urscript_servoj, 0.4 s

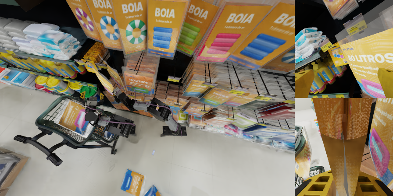R joints 65 124 79 31 13 6, 290 309 1002, 61 76 -23, 77 -63 -5, 16. L joints 74 62 18 78 68 -3, 209 409 1150, 98 5 21, 15 -87 -47, 92. Camera -90 7 1731, 43 2 -90, 3 -100 -1
servoj([1.1380, 2.1595, 1.3764, 0.5451, 0.2342, 0.1089]) # right
rq_move(211) # right
servoj([1.2955, 1.0885, 0.3156, 1.3558, 1.1861, -0.0501]) # left
rq_move(6) # left

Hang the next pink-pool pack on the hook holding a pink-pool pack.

servoj([1.0797, 2.1648, 1.3804, 0.5242, 0.1637, 0.1000]) # right
rq_move(255) # right
servoj([1.2955, 1.0885, 0.3156, 1.3558, 1.1834, -0.0501]) # left
rq_move(5) # left
